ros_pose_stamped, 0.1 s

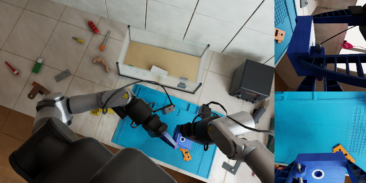R 307 -85 108, -15 20 -97, 31 -92 -24, 78. L 249 -72 127, -7 -98 -18, 15 -19 97, 11. Camera 127 12 1055, 21 17 -96, 64 -77 0
right_pose: {position: {x: 0.3075, y: -0.0854, z: 0.1078}, orientation: {x: -0.978, y: -0.165, z: 0.057, w: 0.113}}
right_gripper: {position: 0.0779}
left_pose: {position: {x: 0.2486, y: -0.0719, z: 0.1271}, orientation: {x: 0.768, y: 0.035, z: -0.074, w: 0.635}}
left_gripper: {position: 0.0113}

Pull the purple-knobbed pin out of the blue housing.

right_pose: {position: {x: 0.3073, y: -0.0855, z: 0.1078}, orientation: {x: -0.978, y: -0.165, z: 0.058, w: 0.113}}
right_gripper: {position: 0.0370}
left_pose: {position: {x: 0.2467, y: -0.0722, z: 0.1273}, orientation: {x: 0.769, y: 0.035, z: -0.074, w: 0.634}}
left_gripper: {position: 0.0000}
